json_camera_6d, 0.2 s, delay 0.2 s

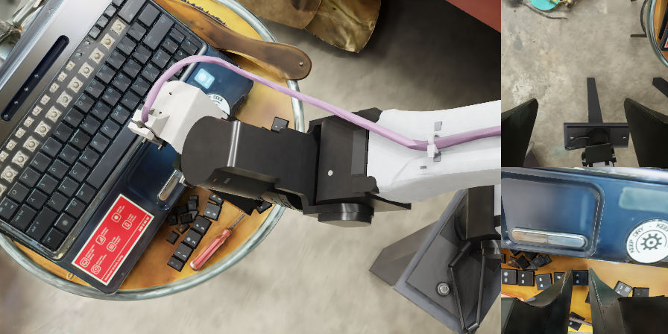R -38 4 747, -59 -11 80, 43 -88 19, 15. L -263 244 408, -38 -8 92, 58 -79 18, 87. Camera 757, 0 -22 -98
{"right": {"position": [-0.038, 0.004, 0.747], "rotation": [-0.686, -0.456, -0.566, 0.431, -0.882, 0.189], "gripper": 0.015}, "left": {"position": [-0.263, 0.244, 0.408], "rotation": [-0.717, -0.604, -0.347, 0.583, -0.793, 0.177], "gripper": 0.087}}

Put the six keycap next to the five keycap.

{"right": {"position": [-0.035, 0.008, 0.750], "rotation": [-0.682, -0.462, -0.567, 0.441, -0.878, 0.184], "gripper": 0.013}, "left": {"position": [-0.263, 0.244, 0.408], "rotation": [-0.717, -0.604, -0.347, 0.583, -0.793, 0.177], "gripper": 0.087}}
